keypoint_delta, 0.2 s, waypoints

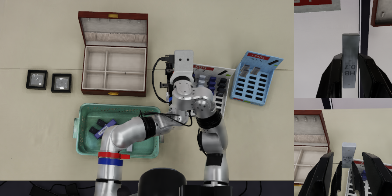R 88 1073 424, -5 53 84, 100 5 3, 38. L 86 1136 430, -2 13 99, -100 -6 -2, 19. Camera 1367, 0 96 28, 100 0 0

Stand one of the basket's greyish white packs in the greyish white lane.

R498511518500504498509505496 L499500500513501500488499499
